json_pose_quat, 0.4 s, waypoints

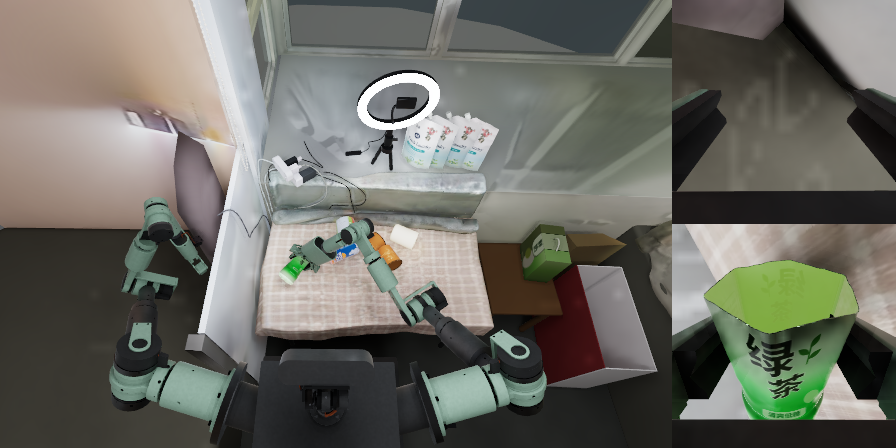R 490 126 71, 11 54 -84, -44 -73 -53, 58. L 404 449 235, -1 0 -100, -72 -70 1, 75. Camera -117 -8 1368, 51 0 -86, 1 -100 1
{"right": {"position": [0.490, 0.126, 0.071], "rotation": [0.286, -0.929, 0.235, 0.011], "gripper": 0.058}, "left": {"position": [0.404, 0.449, 0.235], "rotation": [0.003, 0.921, -0.390, -0.005], "gripper": 0.075}}

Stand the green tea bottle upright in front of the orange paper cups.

{"right": {"position": [0.476, 0.067, 0.107], "rotation": [0.320, -0.931, 0.102, -0.144], "gripper": 0.054}, "left": {"position": [0.404, 0.449, 0.236], "rotation": [0.003, 0.921, -0.389, -0.005]}}
